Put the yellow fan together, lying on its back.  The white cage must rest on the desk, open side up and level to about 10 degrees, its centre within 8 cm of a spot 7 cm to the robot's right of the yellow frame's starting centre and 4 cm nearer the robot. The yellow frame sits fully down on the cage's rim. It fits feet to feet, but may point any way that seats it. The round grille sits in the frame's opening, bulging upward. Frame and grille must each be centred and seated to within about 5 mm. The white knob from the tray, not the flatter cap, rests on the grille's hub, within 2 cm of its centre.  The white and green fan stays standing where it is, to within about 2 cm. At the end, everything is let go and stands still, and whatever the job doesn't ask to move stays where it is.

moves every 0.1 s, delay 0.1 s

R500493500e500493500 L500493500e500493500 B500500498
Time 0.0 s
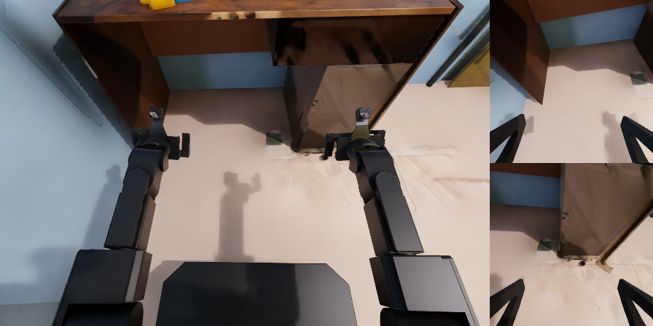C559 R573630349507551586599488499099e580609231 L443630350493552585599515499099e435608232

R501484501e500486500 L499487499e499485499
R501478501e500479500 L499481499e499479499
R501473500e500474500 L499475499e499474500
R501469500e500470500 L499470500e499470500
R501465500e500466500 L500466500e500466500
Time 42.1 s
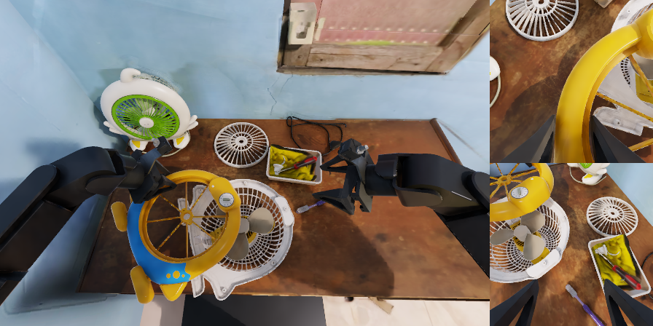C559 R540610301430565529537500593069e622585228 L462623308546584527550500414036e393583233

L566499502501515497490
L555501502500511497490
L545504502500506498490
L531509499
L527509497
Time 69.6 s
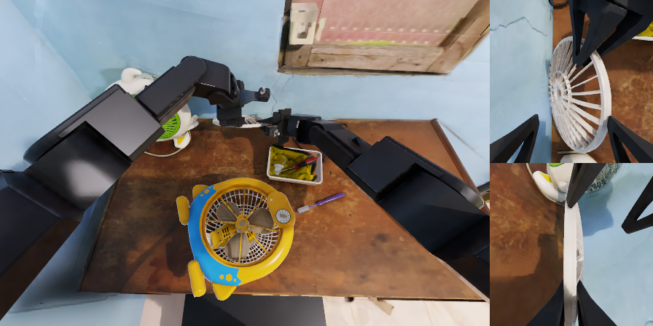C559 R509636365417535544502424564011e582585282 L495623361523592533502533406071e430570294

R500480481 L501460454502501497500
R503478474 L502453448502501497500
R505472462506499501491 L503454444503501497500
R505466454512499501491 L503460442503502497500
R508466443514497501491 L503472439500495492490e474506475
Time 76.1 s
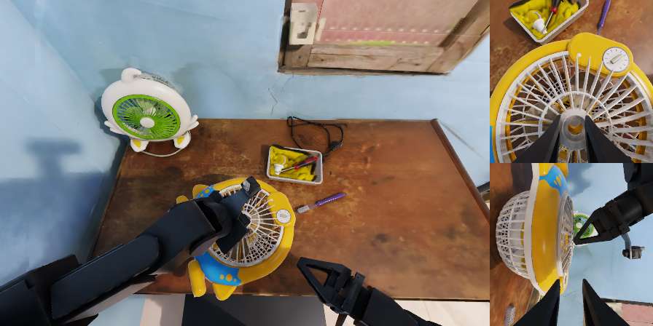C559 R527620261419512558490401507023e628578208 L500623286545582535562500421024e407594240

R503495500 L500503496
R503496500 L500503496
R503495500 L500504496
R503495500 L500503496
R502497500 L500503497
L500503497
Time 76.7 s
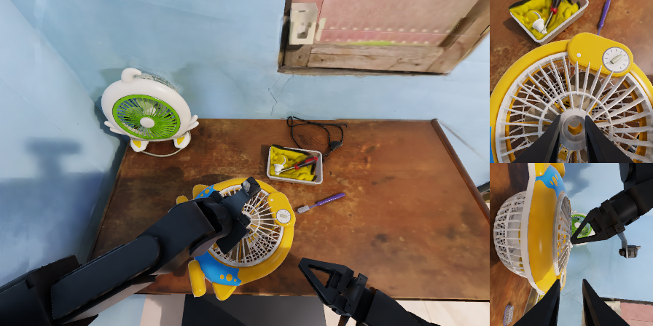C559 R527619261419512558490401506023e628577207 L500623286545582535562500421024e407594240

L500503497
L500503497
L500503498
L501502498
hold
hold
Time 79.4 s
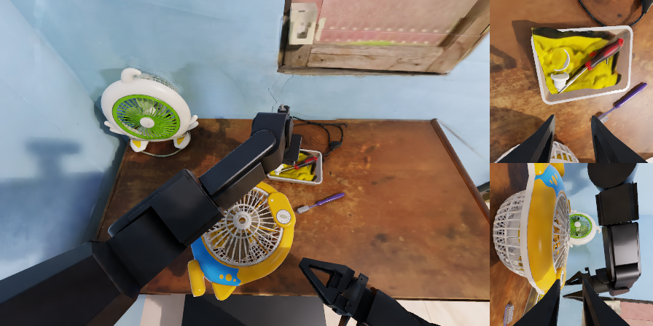C559 R528619261419512558490401507023e628577207 L525632327524596514595480475037e454596274

L506527514
L509521509
L509506507
L506498505e503495507
L507492505e501495507
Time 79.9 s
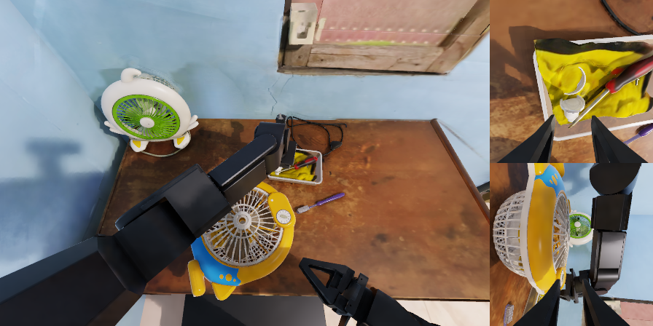C559 R528619261419512558490401507023e628577207 L525645331522597514595482476037e457595276

L504492507
L502490509
L502491509
L502493506
L502496503
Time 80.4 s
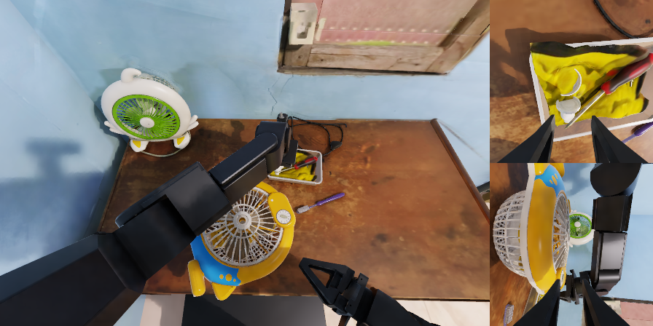C559 R528619261419512558490401507023e628577207 L526644332522596515595483475037e457594277

L501498501
L501498501
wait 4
L500505501
L500509502
L500510501499499500500
L500510500
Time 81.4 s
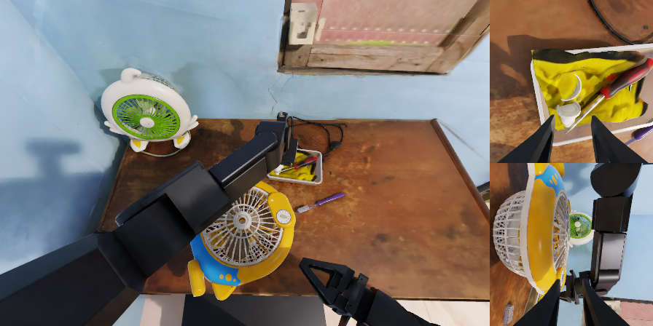C559 R528619261419512558490401507023e628577207 L526645334522596516595482475037e457594277

L503508499e502497504
L504507498e502497504
L500506501
L498509501
L499509499
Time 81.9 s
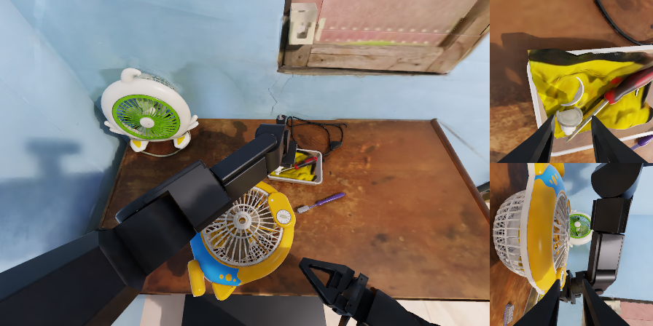C559 R528619261419512558490401507023e628577207 L526648334522596516595482476037e457593278

L501506498
L502503497
L503502497499500500495
L503502497499500500495
L503502497499501500490
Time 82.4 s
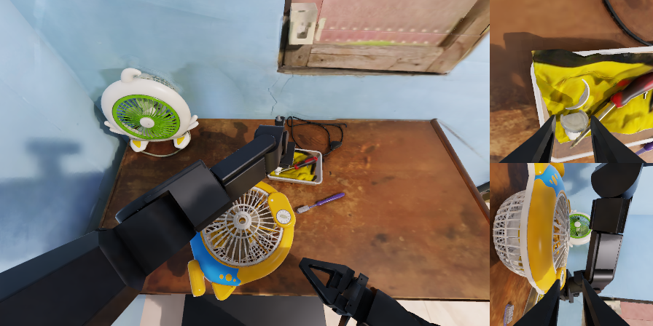C559 R528619261419512558490401507023e628577207 L526649334522596516595483476034e457593278

L503501498499501500490
L502501499500500500490
L502500499500500500490
L501500499500500500495
L500500500500500500495
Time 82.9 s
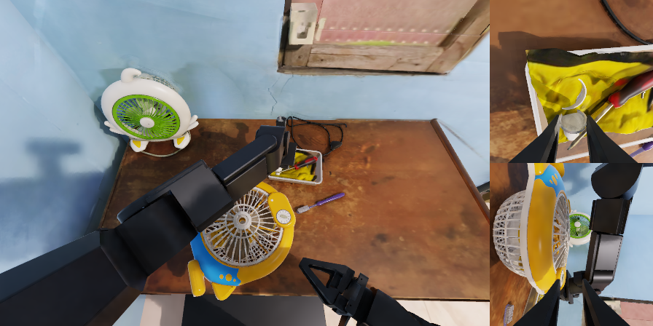C559 R528619261419512558490401507023e628577207 L526649334522596516595482476027e458593278

L500500500500500500495
L500500501500500500505
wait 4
L498498502
L497497503
L496491505
L495485507
L494472507
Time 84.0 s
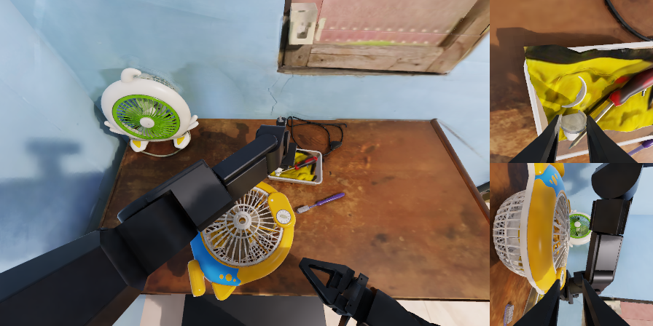C559 R528619261419512558490401507023e628577207 L526648334521597513595482476027e457592279

L494460505
L491447504504500499500
L487440501504500500500e474481520
L487440495505501500500e472476523
L488441492505503500500
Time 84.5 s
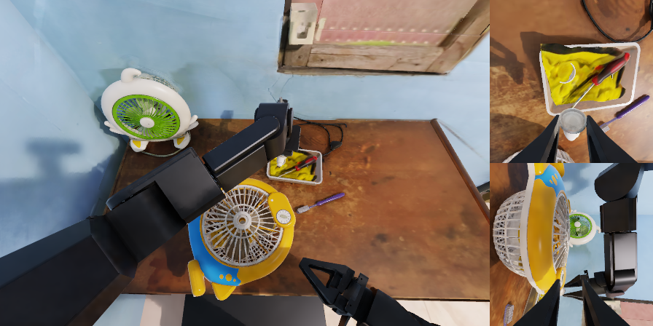C559 R528619261419512558490401507023e628577207 L525628332522597512596481479027e453588283

L485456479504506500500
L481469471503509500500
L473484460502512501500e454479507
L468491456503515502500e452482502
L468496447501516501500
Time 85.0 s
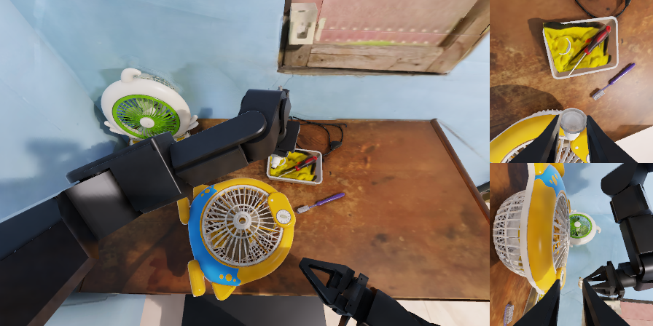C559 R528619261419512558490401507023e628577207 L517612316523597511591482463027e437580289

L470499443500516501500
L471504441499515500500
L470507443499514500500e462492487
L474509456499508501500e470489492
L476508468500504502500
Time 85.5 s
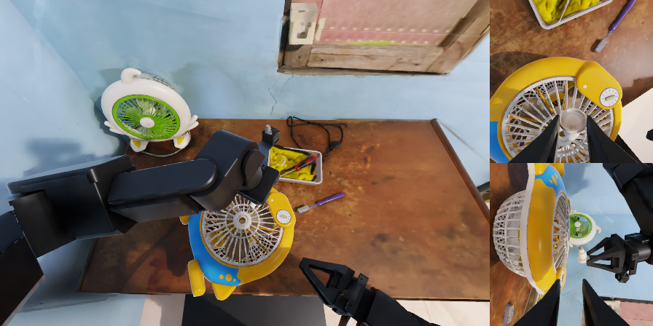C559 R528619261419512558490401507023e628577207 L505616290524597503581482444027e422578284

L486506482
L486509482e487493498
L488507488e490491502
L489500495
L493497502
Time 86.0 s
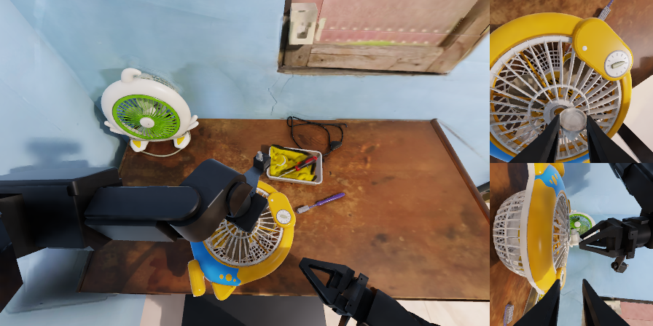C559 R528619261419512558490401507023e628577207 L503619284525597503580481443027e418577283

L493497502
L493497502
L494498502
L497499501
hold
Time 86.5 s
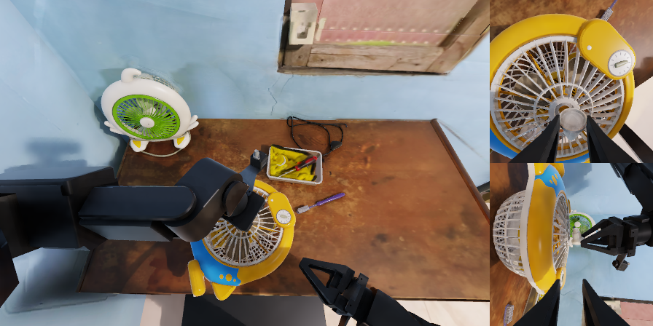C559 R528619261419512558490401507023e628577207 L501618285524597504580482443027e417576283

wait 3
L499503502
L499505503
L498508503e499492506
L499509502e500491508
L497509503
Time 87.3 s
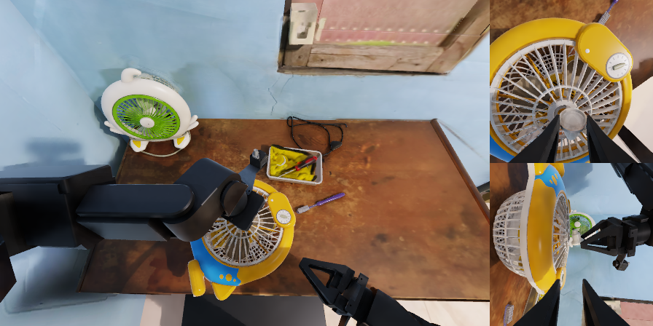C559 R528619261419512558490401507023e628577207 L502618286527596505580481442027e416575283

L497509499
L497509497497500502500
L498507497
L498507498
L498506498
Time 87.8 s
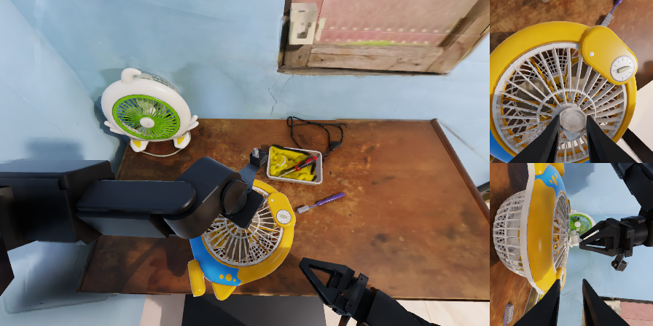C559 R528619261419512558490401507023e628577207 L501619286526596506580482442027e416573284

L498506498
L499504498
L499503499
L500502498
hold
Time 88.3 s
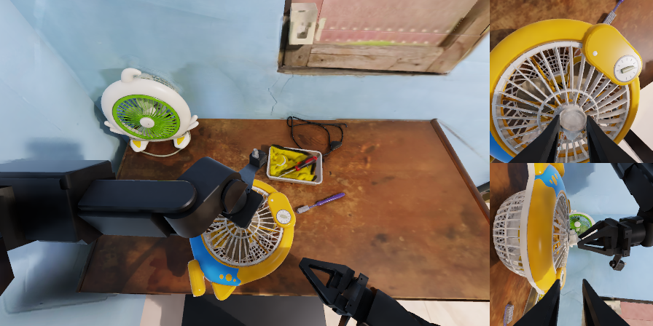C559 R528619261419512558490401507023e628577207 L501620287525597505580482443027e416573284

hold
hold
L500501499500500500514
L500501499500500500511
L500501499500500500507
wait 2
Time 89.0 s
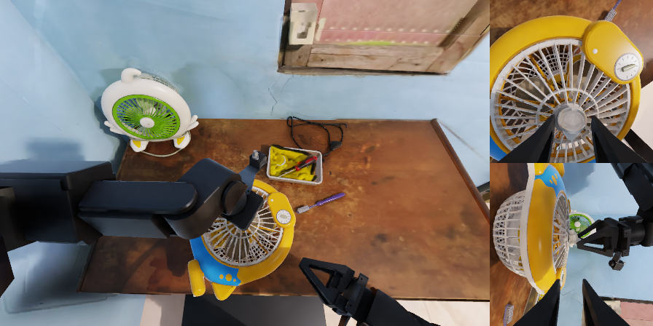C559 R528619261419512558490401507023e628577207 L501620286525597504580482443037e416573285

hold
L500496501500500500505
L500493501500500500505
L501485501501500500507
L502479501e504482517
L502470503503502498500e501475520
L499466501502503498500
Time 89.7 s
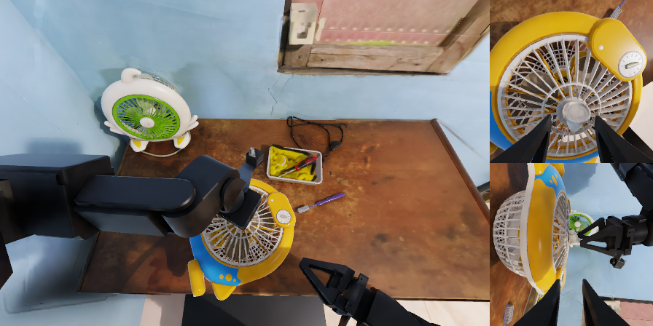C559 R528619261419512558490401507023e628577207 L499617286522597504582483445045e416570287

L493466499501502497500
L486467499
L485471503e484468508
L490475504503501498500e489469510
L496482505504502499500
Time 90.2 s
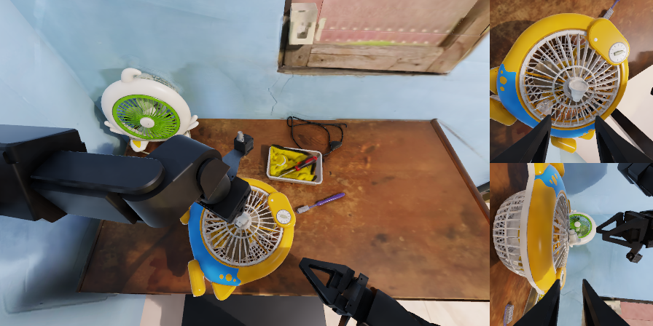C559 R528619261419512558490401507023e628577207 L494605286524597502581482445045e412560291

L499492499
L501496498
L501496498
L501496498
L501496498
L501497499
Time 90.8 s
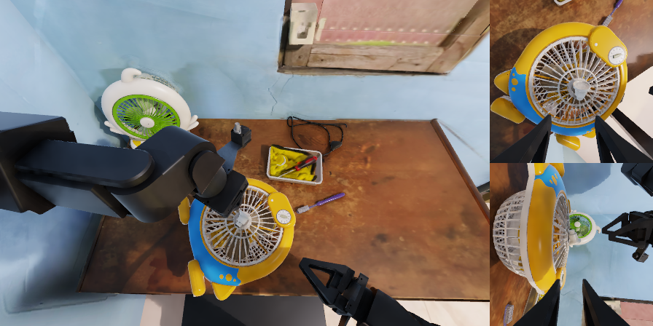C559 R528619261419512558490401507023e628577207 L493602287524597505581483444045e411556292

hold
hold
hold
hold
hold
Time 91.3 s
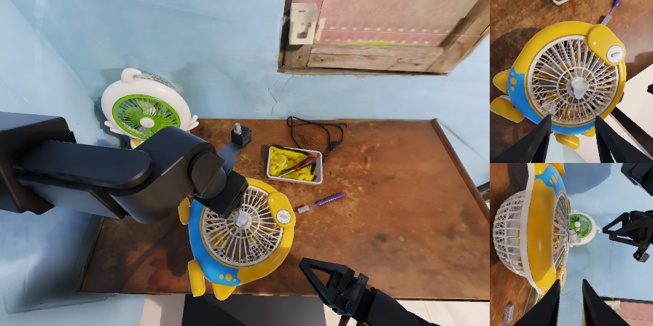C559 R528619261419512558490401507023e628577207 L493602287524597504580482443045e411556292

hold
hold
hold
hold
hold
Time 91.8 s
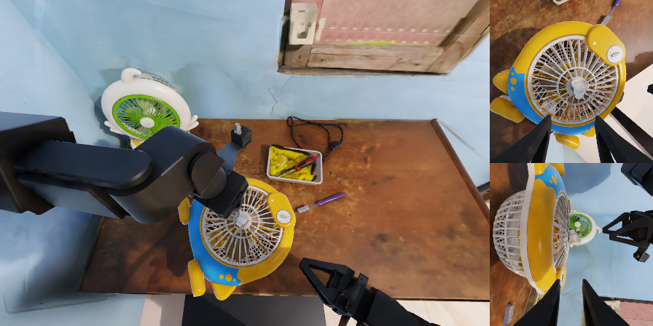C559 R528619261419512558490401507023e628577207 L493602287524597504580482443045e411556292

hold
hold
hold
hold
hold
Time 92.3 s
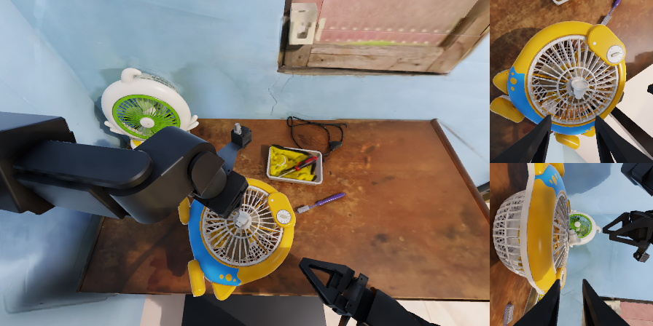C559 R528619261419512558490401507023e628577207 L493602287524597504580482443045e411556292

done
